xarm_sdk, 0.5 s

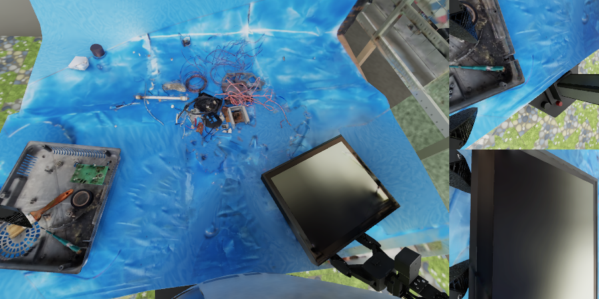R 100 -388 11, 62 27 -73, 40 -92 0, 92. L 158 480 137, -26 -45 -85, -87 49 0, 92. Camera 148 42 679, 40 -12 -91, -9 -99 9
right.set_servo_cartesian([100.0, -387.9, 11.1, 179.7, -42.7, 23.8])
right.set_gripper_position(850)
left.set_servo_cartesian([157.6, 480.2, 136.6, 179.9, -31.4, -119.2])
left.set_gripper_position(850)

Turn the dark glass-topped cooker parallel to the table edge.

right.set_servo_cartesian([114.4, -353.8, 15.1, 180.1, -44.0, 20.9])
left.set_servo_cartesian([157.5, 480.2, 136.6, 180.0, -31.3, -119.2])
left.set_gripper_position(849)
